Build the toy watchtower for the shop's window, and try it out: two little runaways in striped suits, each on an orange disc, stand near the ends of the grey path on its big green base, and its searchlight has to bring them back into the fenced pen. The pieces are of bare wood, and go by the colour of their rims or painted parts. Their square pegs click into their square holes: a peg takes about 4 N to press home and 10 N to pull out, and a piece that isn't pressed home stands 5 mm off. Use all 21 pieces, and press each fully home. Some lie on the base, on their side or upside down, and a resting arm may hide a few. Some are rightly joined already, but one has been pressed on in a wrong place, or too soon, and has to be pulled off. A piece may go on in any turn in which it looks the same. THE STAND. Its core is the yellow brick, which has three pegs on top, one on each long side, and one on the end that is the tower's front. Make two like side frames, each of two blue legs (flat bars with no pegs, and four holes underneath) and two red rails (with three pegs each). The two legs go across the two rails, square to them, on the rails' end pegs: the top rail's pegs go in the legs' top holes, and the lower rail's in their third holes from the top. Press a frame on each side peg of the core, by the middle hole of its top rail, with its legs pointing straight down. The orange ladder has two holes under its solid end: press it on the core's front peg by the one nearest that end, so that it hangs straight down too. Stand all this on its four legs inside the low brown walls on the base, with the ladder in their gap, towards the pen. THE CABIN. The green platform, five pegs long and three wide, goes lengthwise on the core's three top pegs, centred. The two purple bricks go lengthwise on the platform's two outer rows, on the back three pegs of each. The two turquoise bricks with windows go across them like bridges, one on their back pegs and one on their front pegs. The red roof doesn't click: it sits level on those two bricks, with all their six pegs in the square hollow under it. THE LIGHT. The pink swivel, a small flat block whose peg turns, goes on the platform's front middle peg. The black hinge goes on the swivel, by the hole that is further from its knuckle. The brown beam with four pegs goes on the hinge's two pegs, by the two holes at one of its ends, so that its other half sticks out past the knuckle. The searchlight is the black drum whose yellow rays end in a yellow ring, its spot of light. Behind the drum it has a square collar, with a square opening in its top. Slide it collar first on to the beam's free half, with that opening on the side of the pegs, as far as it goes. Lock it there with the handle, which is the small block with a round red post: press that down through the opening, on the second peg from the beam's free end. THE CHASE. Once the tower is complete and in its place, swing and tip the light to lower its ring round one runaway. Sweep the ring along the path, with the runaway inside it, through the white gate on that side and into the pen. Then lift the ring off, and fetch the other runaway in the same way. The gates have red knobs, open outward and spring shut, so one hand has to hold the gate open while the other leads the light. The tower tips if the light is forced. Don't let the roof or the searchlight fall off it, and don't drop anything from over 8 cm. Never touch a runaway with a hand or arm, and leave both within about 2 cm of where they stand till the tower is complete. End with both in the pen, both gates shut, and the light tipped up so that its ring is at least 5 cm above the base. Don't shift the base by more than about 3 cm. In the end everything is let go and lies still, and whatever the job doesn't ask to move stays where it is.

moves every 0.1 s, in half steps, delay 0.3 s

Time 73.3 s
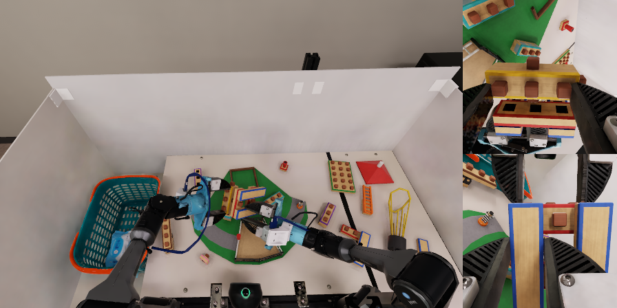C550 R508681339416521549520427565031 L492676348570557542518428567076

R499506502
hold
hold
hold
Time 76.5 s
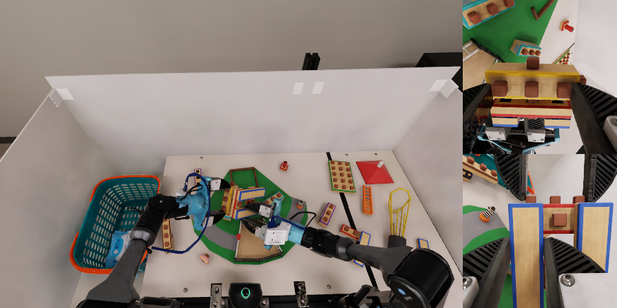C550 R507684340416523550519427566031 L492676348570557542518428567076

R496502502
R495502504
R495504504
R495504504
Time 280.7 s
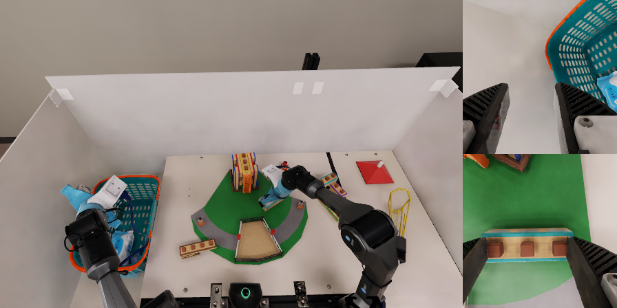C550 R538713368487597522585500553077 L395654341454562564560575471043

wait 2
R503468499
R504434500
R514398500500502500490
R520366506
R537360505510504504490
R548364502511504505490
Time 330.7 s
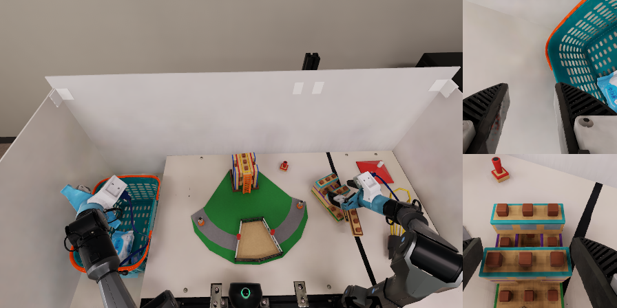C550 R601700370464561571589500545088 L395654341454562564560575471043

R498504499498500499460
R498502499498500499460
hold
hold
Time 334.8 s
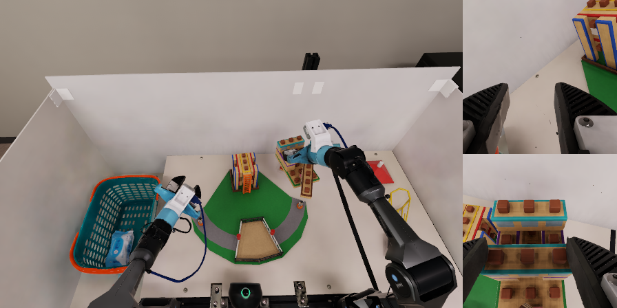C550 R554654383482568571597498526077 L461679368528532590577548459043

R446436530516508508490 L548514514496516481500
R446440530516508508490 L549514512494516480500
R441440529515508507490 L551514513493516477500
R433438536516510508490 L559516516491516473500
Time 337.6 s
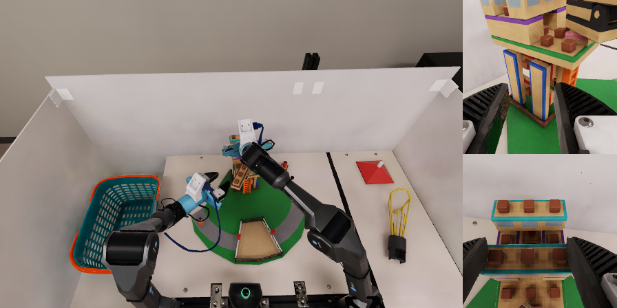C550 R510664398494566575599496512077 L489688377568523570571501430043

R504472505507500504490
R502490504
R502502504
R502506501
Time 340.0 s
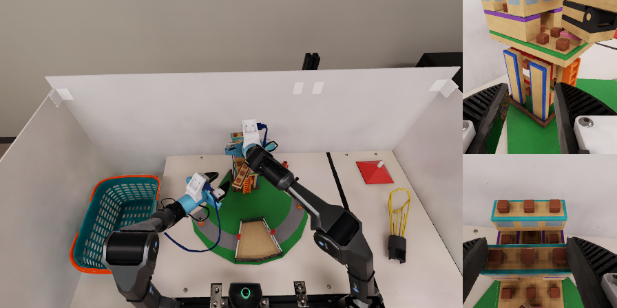C550 R512664400492562578599500511077 L489688377568523570571501430043

R502496497
R502496497
R502496497
R502496497
R501496498
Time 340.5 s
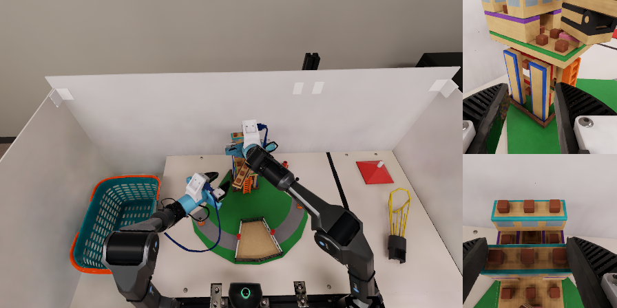C550 R512664400492562578599500511077 L489688377568523570571501430043

R500496500
hold
hold
hold
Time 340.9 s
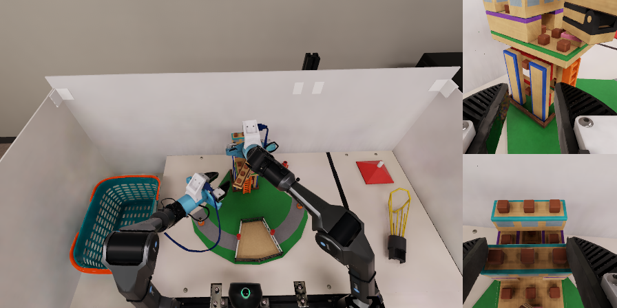C550 R512664400492562578599500511077 L489688377568523570571501430043

R495498497
R492498495
R493498496
R495498497
R495500497
R495498497
R495498497
R495500497
R497500498
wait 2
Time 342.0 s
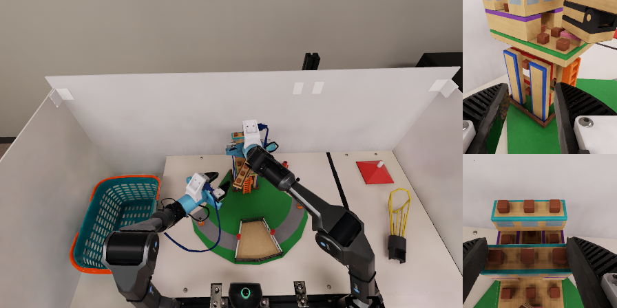C550 R512664400492562578599500511077 L489688377568523570571501430043

hold
hold
hold
hold
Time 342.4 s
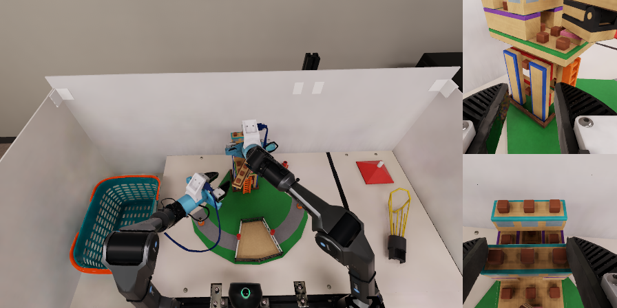C550 R512663399492561578599500511077 L489688377568523570571501430043

R500504500
R499506497
R500510496
R500514496
R500514496
R500508496
R499514497
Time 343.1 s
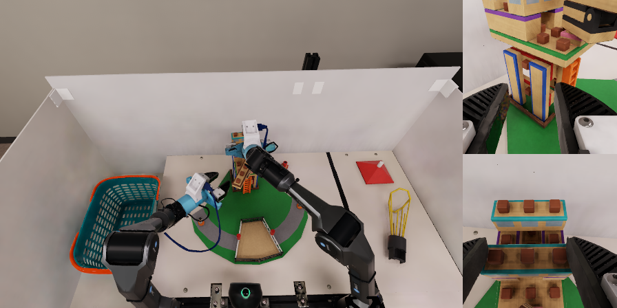C550 R512664399492562578600500510077 L489688377568523570571501430043

R498520499
R500550493493498496490
R501580487488500493490
R502590485486500491490
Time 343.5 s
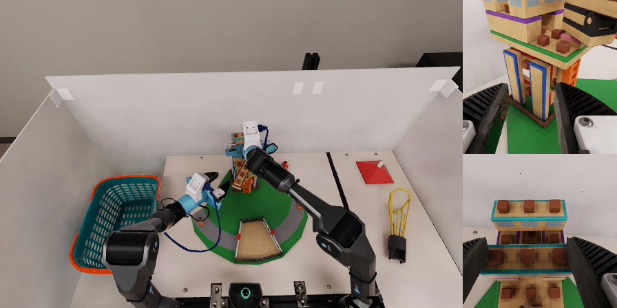C550 R512664399492561579600500510077 L489688377568523570571501430043

R512612484480502490490
R521634482471504489490
R515632491465506485490
R508628498460506482490
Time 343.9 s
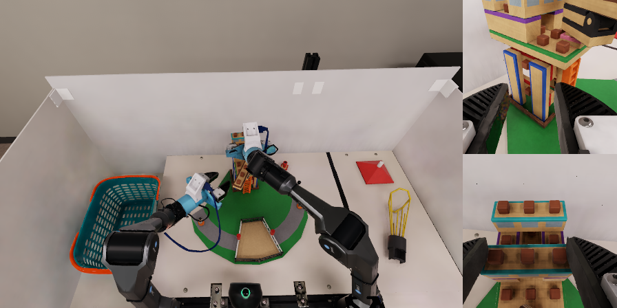C550 R512664399490558581599501511077 L489688377568523570571501430043

R500626488463506479490
R497628475471504479490
R505598477478506486490
R511570486484506492490
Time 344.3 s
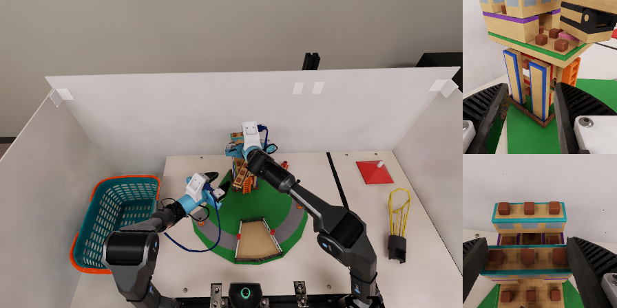C550 R511664401490559580599500512077 L489688377568523570571501430043

R514544490487504499490
R511520493492504502490
R511522493492502502490
R507526493492502502490
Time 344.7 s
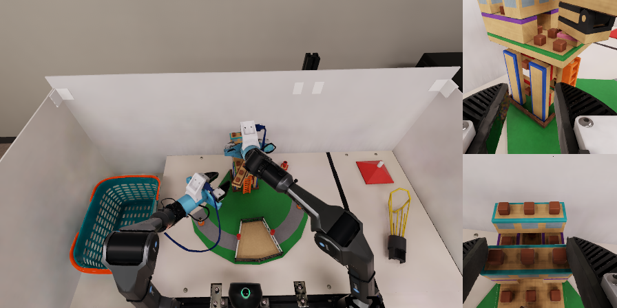C550 R511664401491559580599499512077 L489688377568523570571501430043

R507526493492502502490
R506526494493502500490
R506526494491502499490
R506526494491502499490
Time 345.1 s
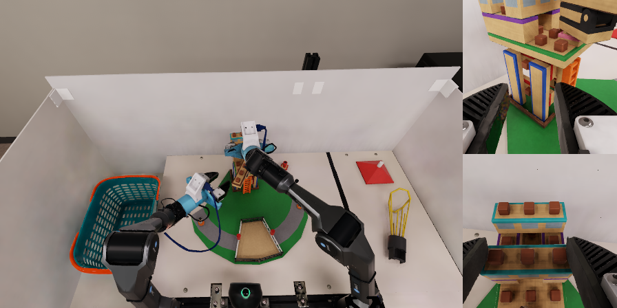C550 R511664400491559580599500512077 L489688377568523570571501430043

R506524494494502499490
R505524496494502499490
R503524495494502499490
R504522498495502497490
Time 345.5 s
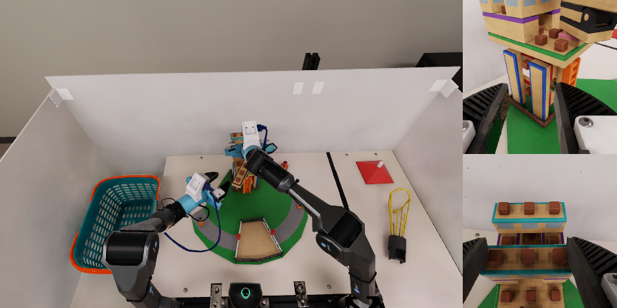C550 R511664400491559580599501511077 L489688377568523570571501430043

R504520498495502497490
R503508499
R502508501
R502508501
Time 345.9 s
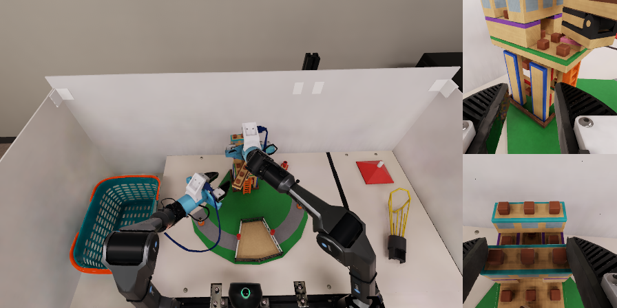C550 R511666399491561579599501511077 L489688377568523570571501430043

R503508499
R503508499
R502508501
R502506501
R503506499
R503506499
R503506499
R500506500
R500506500
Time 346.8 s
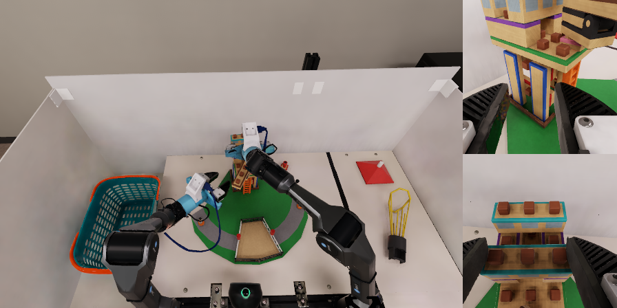C550 R511666399491561579599501511077 L489688377568523570571501430043

R500504500
R500504500
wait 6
R501532491498500496490
R501560479494500491490
R502574475492500490490
R492570486484500488490
R488570497477502483490
R500568507471502489490
R512568510471502498490
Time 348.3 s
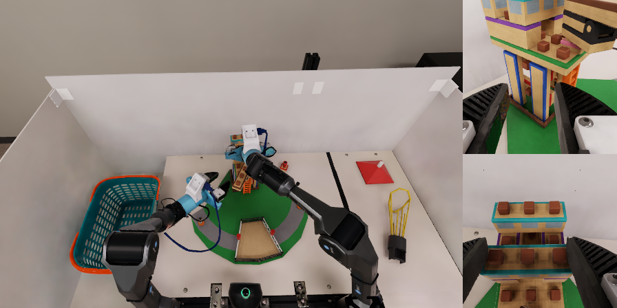C550 R511666399491558581599500511077 L489688377568523570571501430043

R522590488480502502490
R527612465488502500490
R524614461489504495490
R511612486475504487490
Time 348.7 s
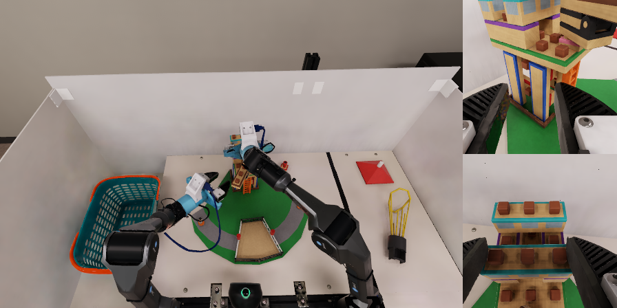C550 R511666400492563578599499511077 L489688377568523570571501430043

R504610509460506482490
R498612496463506477490
R492612479471504475490
R499576478485502483490
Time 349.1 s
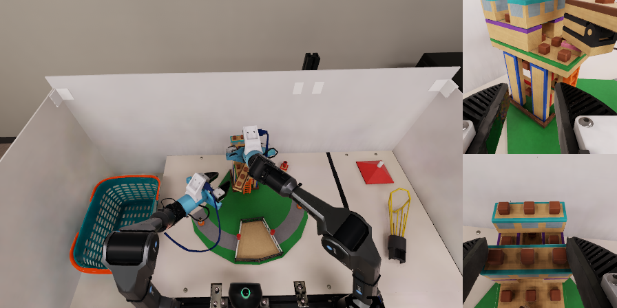C550 R511667399489559580599501513077 L489688377568523570571501430043

R509544486492502490490
R511518493497500498490
R511488497504498505490
R508492498
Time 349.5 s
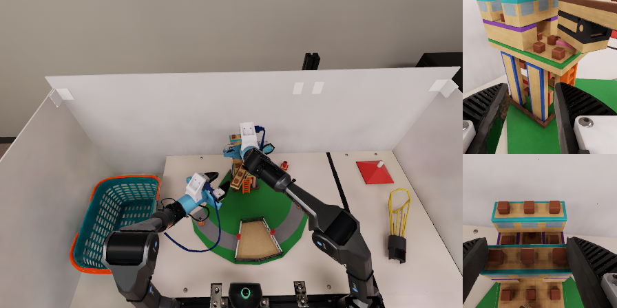C550 R510667400492562578599500510077 L489688377568523570571501430043

R507496500
R505496503
R505496503
R505496503
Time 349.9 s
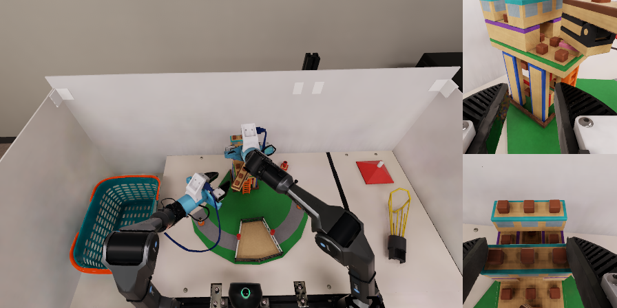C550 R511667399491562578599501511077 L489688377568523570571501430043

R505496503
R505496503
R505496503
R503496502
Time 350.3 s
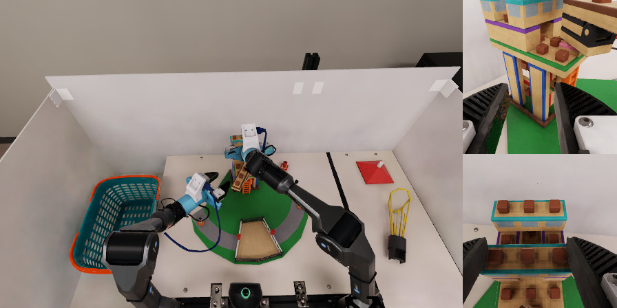C550 R511667399491562578599501511077 L489688377568523570571501430043

R503496502
R503496502
R503496502
R503496502
R503496502
R503496502
R502496501
R502498501
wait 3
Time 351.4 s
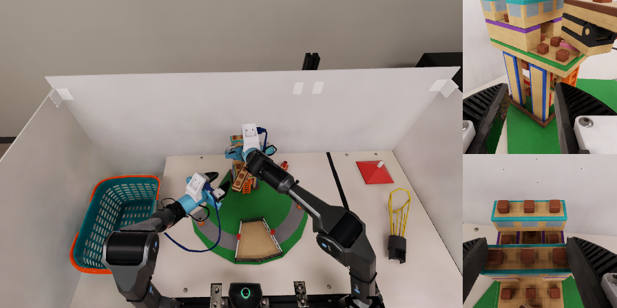C550 R511667399491562578599501511077 L489688377568523570571501430043

hold
R501492503
R501488503
R502492501500500500516
R500496500500502500516
R510472495494504499513
R510444485489508498500
R534444469488508497500
R549450455488508500500
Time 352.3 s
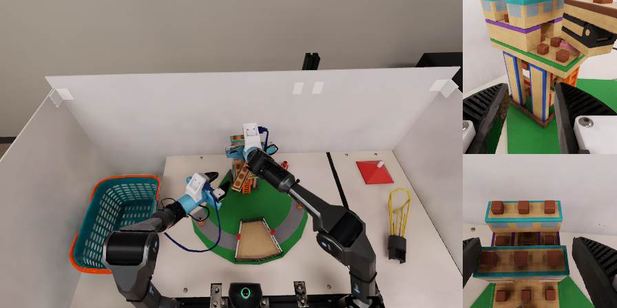C550 R513668400492563577599500510092 L489688377568523570571501430043

R559458447492506502500
R537468457493504503500
R533478455493502503500
R531484451491502504500
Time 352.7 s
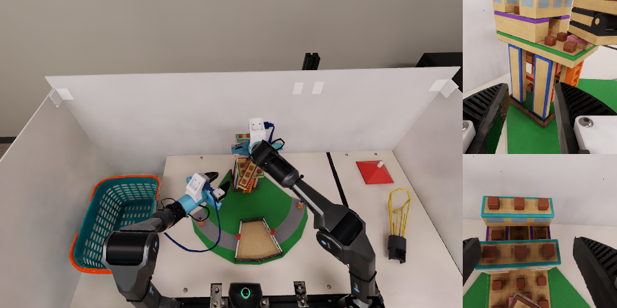C550 R521663396500569573600496504092 L489688377568523570571501430043

R542486444489504503500
R525482457494502506500
R527482458496500507482
R531484454494500506482
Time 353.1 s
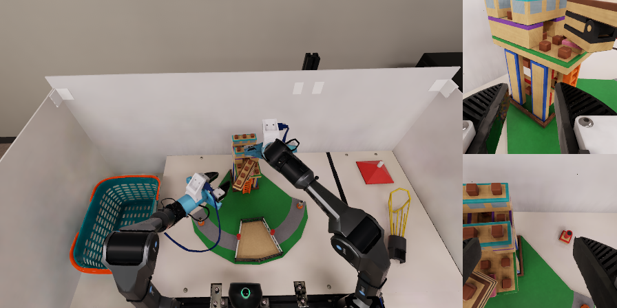C550 R532662390505573568600494499092 L489688377568523569571501430043

R543484447494502506489
R523482460
R526482459499500506500
R532484456499498506500
